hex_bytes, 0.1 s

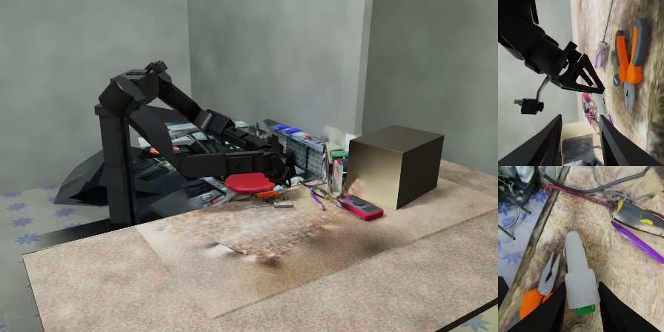R 154 735 1786, 47 79 39, 75 -11 -66, 33. L 94 683 1887, 31 20 -93, -4 98 19, 38. Camera 793, 0 34 94, 100 0 0

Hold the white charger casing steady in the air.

7F67F27A87DA8117F6BBF7FD80F81A8087FB7F3996
